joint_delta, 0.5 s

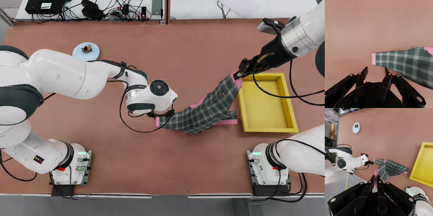R joints 26 -49 7 -137 28 101 17, 225 -235 495, 0 43 -90, 21 -88 -42, 11. L joints -30 17 -37 -132 18 144 -82, 198 41 109, 0 0 -100, 1 -100 0, 59. Camera -101 26 1038, 36 1 -93, 0 -100 -1

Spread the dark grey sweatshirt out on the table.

R500503500502502500500489 L495526521490534531486499
